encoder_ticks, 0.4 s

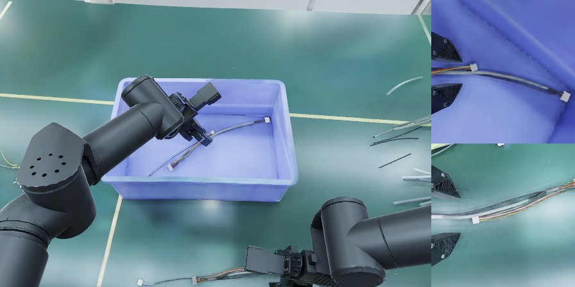R joints 78 -137 -38 -133 -80 41 -17, 236 -152 28, 2 16 -99, 99 -12 1, 50. L joints -74 8 -92 -39 53 43 -29, 617 55 29, 23 -34 -91, -81 -59 2, 32. Camera 164 -3 834, 47 3 -88, 5 -100 0
2932,490,1611,530,1142,2516,1854,50,1201,2144,998,1600,2653,2541,1719,32

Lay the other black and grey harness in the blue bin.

2956,479,1614,551,1152,2508,1855,0,1130,2218,1027,1443,2700,2648,1757,32
